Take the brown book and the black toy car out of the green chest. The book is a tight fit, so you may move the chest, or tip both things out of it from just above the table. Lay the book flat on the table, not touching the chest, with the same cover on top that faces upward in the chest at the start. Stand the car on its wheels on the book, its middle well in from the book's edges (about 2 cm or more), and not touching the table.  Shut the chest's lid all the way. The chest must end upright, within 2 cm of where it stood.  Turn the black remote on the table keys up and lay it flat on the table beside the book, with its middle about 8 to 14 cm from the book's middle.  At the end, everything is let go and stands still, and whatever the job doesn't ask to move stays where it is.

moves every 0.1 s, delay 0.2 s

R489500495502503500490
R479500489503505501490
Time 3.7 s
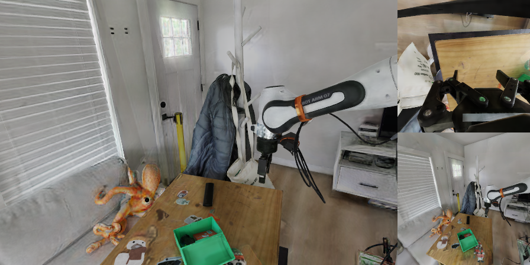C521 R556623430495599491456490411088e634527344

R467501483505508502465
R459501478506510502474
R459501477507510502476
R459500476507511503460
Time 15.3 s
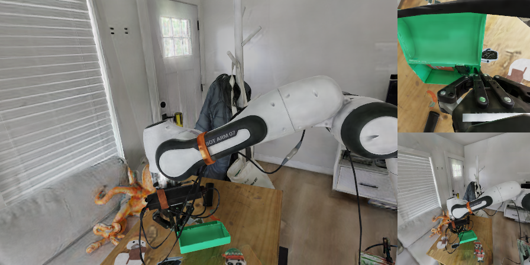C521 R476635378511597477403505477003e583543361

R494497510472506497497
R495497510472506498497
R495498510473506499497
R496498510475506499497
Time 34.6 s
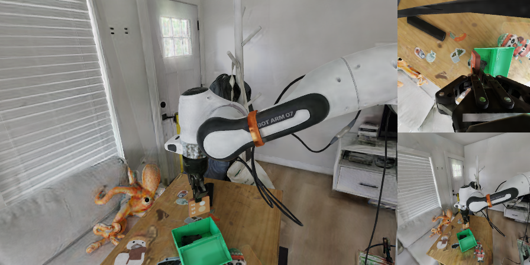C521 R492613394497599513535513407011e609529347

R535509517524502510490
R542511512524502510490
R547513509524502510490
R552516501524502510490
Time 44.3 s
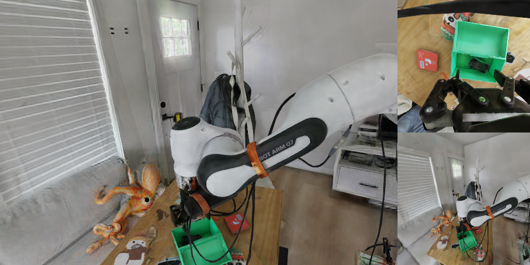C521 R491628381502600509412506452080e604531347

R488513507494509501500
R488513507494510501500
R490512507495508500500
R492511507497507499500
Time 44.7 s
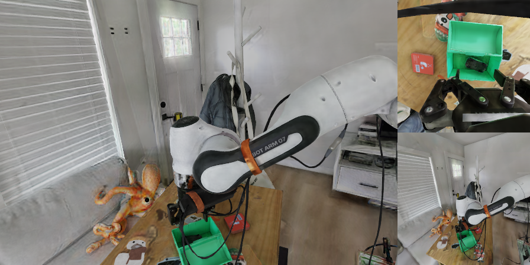C521 R488630381500600503410501457080e602531349

R494510506498505499500
R495509505498505499500
R496509505498504499500
R496509505498504498500
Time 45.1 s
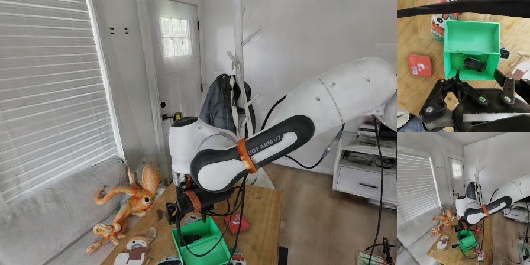C521 R487630381499600501409499459080e601532350

R497508505499503498500
R498506504
R499503503
hold
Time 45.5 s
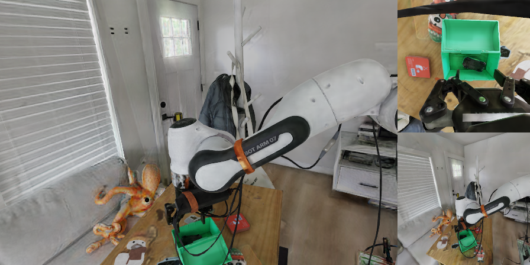C521 R486632382499600500407499462080e599533351

R503498501
R504497500
R504498500
R503499500
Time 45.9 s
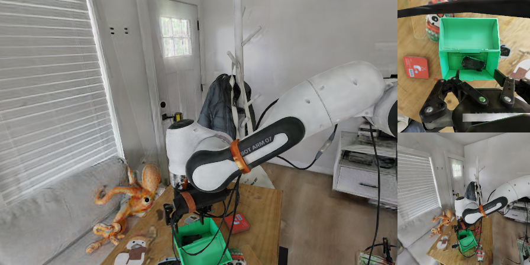C521 R485633383500600499407499463080e598533353

R502499499
R502499499
R502499499
R502499500
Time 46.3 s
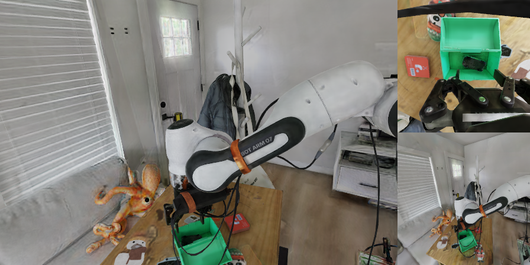C521 R485633383501600500407500463080e598533353

R502499500
hold
hold
hold
R502501500
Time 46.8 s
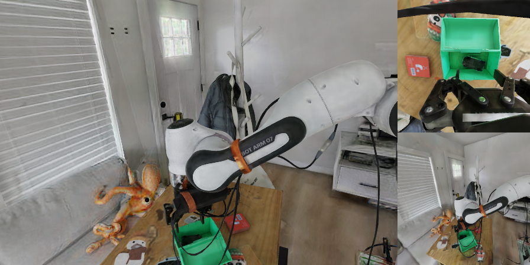C521 R486632383501600500407500463080e598533352

R502501500
R502501500
R493500498500500499487
R485499496501500498487
R471497494501500497469
R457496491501500496479
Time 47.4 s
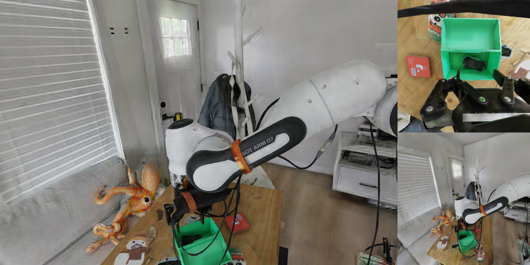C521 R486632383501600500407501463072e598533352

R453501491500500496468
R453507493499500496478
R462517497498500497488
R470523500
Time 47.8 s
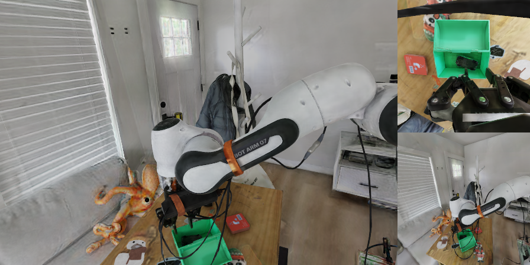C521 R479630379504600504407505462041e593536354

R476527501
R480528500
R482527499
R482526499
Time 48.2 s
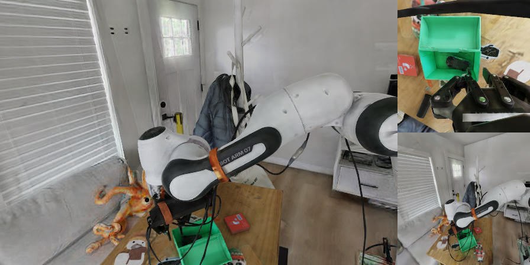C521 R474636378507600503408508462034e586540357

R484523500
R485521501
R487516502
R488512502
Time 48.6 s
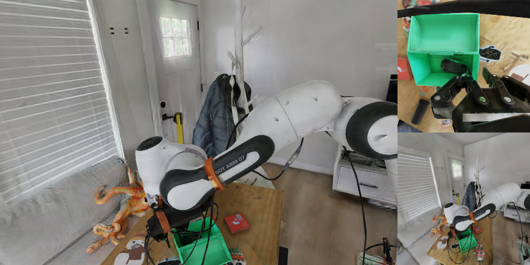C521 R473642378508600502408508462034e583542358

R491509502
R493508502
R497507502
R500507502
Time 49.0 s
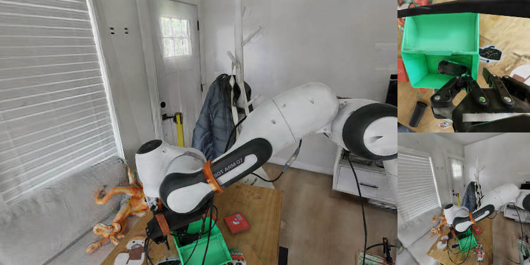C521 R472644378508600502408508462034e582543359

R504507502
R506506502
R508504502
R509503502
